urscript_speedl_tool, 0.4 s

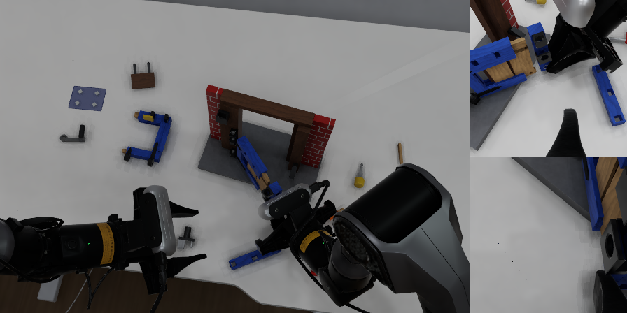R 74 863 273, -38 64 67, 87 0 49, 16. L -63 730 189, 77 59 24, 20 13 -97, 58. Camera 886, 0 92 40, 100 0 0

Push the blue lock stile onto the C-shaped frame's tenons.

speedl(in_tool([-0.001, 0.000, -0.001, 0.00, 0.00, 0.00]), a=5) # right
rq_move(255) # right
speedl(in_tool([0.000, 0.000, 0.000, 0.00, 0.00, 0.00]), a=5) # left
rq_move(106) # left
